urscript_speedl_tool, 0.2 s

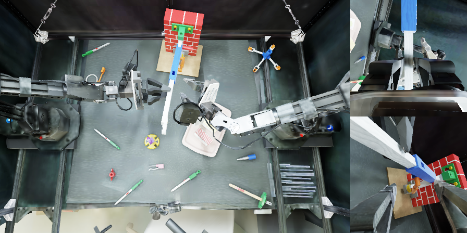R 39 639 249, -62 38 68, 25 -73 64, 45. L -17 638 234, 99 8 10, 5 -94 33, 14. Camera 877, 1 97 23, 100 -1 0

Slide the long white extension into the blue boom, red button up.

speedl(in_tool([0.000, 0.000, 0.000, 0.00, 0.00, 0.00]), a=5) # right
rq_move(63) # right
speedl(in_tool([0.029, 0.003, 0.010, 0.00, 0.00, 0.00]), a=5) # left
rq_move(254) # left
